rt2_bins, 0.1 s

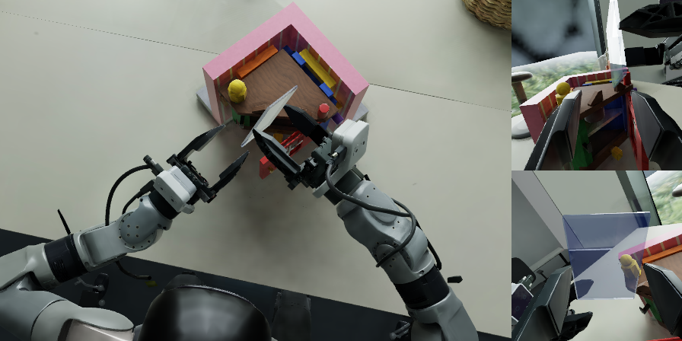R 319 -7 259, 55 83 10, 76 -44 -48, 63. L 291 46 221, 77 -60 24, -57 -80 -17, 43. Camera 77 -32 936, 25 5 -97, 20 -98 0

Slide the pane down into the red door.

0 128 130 128 133 129 125 184 128 128 128 128 128 128 118
